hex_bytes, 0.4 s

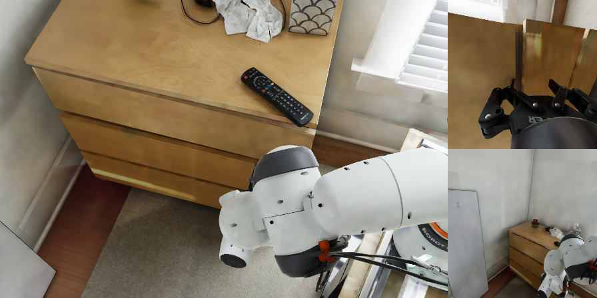R 110 1256 652, 26 34 90, -9 94 -33, 88. Camera 963, 0 86 51, 100 0 0

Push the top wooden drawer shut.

801816841800800800000
